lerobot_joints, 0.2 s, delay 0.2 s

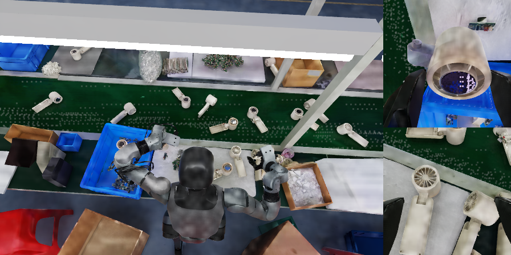R joints -9 -47 -47 -40 8 79 77, 241 -267 159, 72 34 -61, 43 -90 0, 82. L joints -100 82 -81 -27 -10 48 -75, 276 193 121, 17 4 -99, -98 13 -16, 55. Camera -189 15 1108, 50 3 -87, 10 -100 2
{"right_j1.pos": -8.8, "right_j2.pos": -47.2, "right_j3.pos": -46.8, "right_j4.pos": -40.3, "right_j5.pos": 7.7, "right_j6.pos": 79.3, "right_j7.pos": 76.5, "right_grip.pos": 100, "left_j1.pos": -100.0, "left_j2.pos": 82.4, "left_j3.pos": -81.3, "left_j4.pos": -26.6, "left_j5.pos": -9.8, "left_j6.pos": 48.2, "left_j7.pos": -74.7, "left_grip.pos": 67}

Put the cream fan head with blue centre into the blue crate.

{"right_j1.pos": -8.8, "right_j2.pos": -47.2, "right_j3.pos": -46.8, "right_j4.pos": -40.3, "right_j5.pos": 7.7, "right_j6.pos": 79.3, "right_j7.pos": 76.5, "right_grip.pos": 100, "left_j1.pos": -101.2, "left_j2.pos": 100.0, "left_j3.pos": -71.6, "left_j4.pos": -13.6, "left_j5.pos": -18.1, "left_j6.pos": 7.3, "left_j7.pos": -75.8, "left_grip.pos": 18}
